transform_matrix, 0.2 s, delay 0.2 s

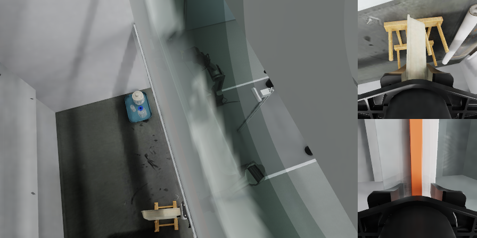R 428 -307 566, 98 -2 21, -21 0 98, 49. L 535 368 143, 75 -5 -67, 22 96 17, 31. Camera 522 328 1325, -13 -37 -92, -94 33 0
right matrix: 0.022 -0.210 0.977 0.428 1.000 0.002 -0.022 -0.307 0.002 0.978 0.210 0.566; gripper: 0.049
left matrix: -0.631 0.217 0.745 0.535 0.274 0.960 -0.047 0.368 -0.726 0.175 -0.665 0.143; gripper: 0.031

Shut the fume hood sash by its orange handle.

right matrix: 0.020 -0.208 0.978 0.426 1.000 -0.001 -0.021 -0.306 0.005 0.978 0.208 0.567; gripper: 0.048
left matrix: -0.627 0.221 0.747 0.533 0.258 0.964 -0.069 0.364 -0.735 0.150 -0.662 0.145; gripper: 0.024
